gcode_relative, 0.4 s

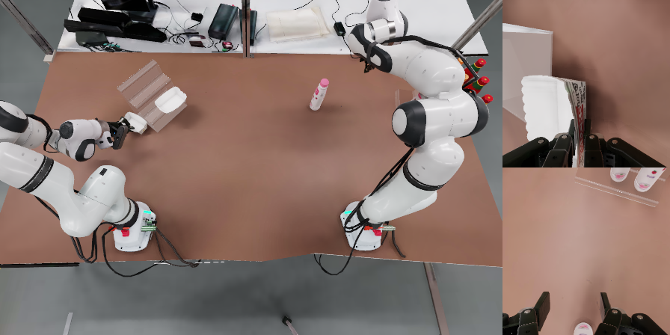R 637 -529 293, 6 -25 -97, -99 -16 -2, 60. L 458 616 25, 48 -30 -83, -69 46 -56, 7. Camera -205 0 1213, 35 -1 -94, 0 -100 1

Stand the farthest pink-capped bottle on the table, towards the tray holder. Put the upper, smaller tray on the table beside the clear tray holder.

T1 G91 G1 X7.9 Y-116.4 Z21.9 A-1.7 B-0.4 C-0.2 S59.3
T2 G91 G1 X0.0 Y-0.4 Z0.4 A-0.1 B-0.2 C0.1 S7.0
